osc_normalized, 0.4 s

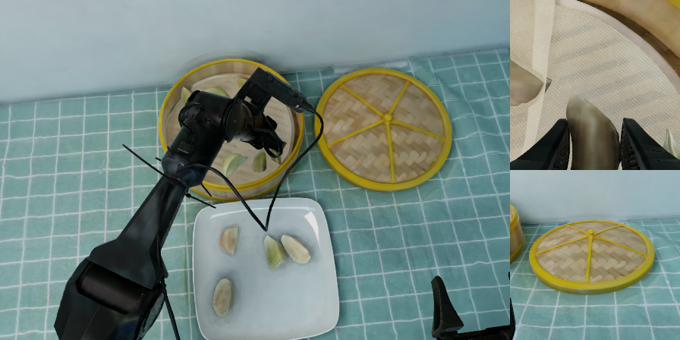R 181 -295 168, 97 -2 -22, -2 -100 -1, 99. L 511 -53 52, 34 -33 -88, -72 -70 -1, 28. Camera 149 8 773, 36 -5 -93, -14 -99 0

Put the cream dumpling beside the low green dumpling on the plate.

[0.000, 0.000, 0.000, 0.000, 0.000, 0.000, -1.00, -0.111, 0.027, 0.317, -0.028, -0.038, 0.024, 0.52]
